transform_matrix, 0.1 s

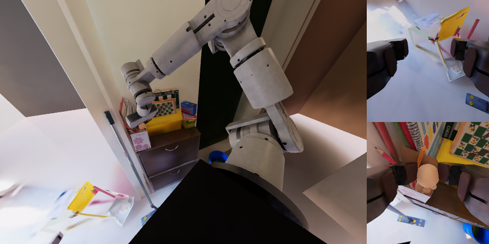R 667 -287 227, 71 -17 -69, -15 -98 9, 33. L 667 430 -233, 74 0 -67, 2 -100 2, 102. Base. Head -50 36. Camera 33 -46 670, 54 -61 -58, -75 -66 -1
right matrix: 0.690 -0.154 0.707 0.667 -0.041 -0.984 -0.175 -0.287 0.723 0.091 -0.685 0.227; gripper: 0.033
left matrix: 0.673 0.022 0.739 0.667 0.031 -1.000 0.002 0.430 0.739 0.021 -0.674 -0.233; gripper: 0.102
base: 0.000 0.000 0.000
head: -0.872 0.628

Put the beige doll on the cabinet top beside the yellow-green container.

right matrix: 0.690 -0.154 0.707 0.667 -0.039 -0.984 -0.176 -0.287 0.722 0.093 -0.685 0.227
left matrix: 0.673 0.022 0.739 0.667 0.030 -1.000 0.002 0.430 0.739 0.021 -0.673 -0.232
